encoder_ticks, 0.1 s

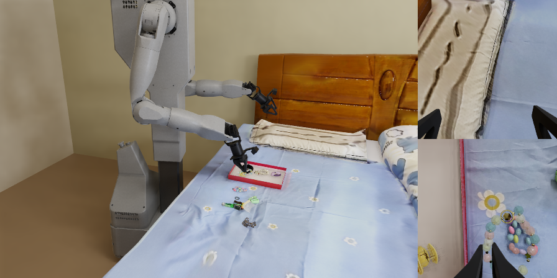R joints 12 -13 16 88 -46 -42 -39, 433 -202 102, 37 -8 -92, -23 -97 -1, 9. L joints -5 9 0 -96 0 40 0, 597 287 286, 77 7 -63, -3 -99 -15, 89. Torso joints -239. Base. Camera 464 -1918 893, -12 93 -34, 99 12 0
2179,1904,2229,3050,1521,1574,1610,9,1986,2150,2043,952,2045,2505,2053,89,-239,0,0,2048

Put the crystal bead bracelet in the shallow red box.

2138,1901,2293,3023,1549,1556,1641,4,1986,2150,2043,952,2045,2505,2053,89,-239,0,0,2048
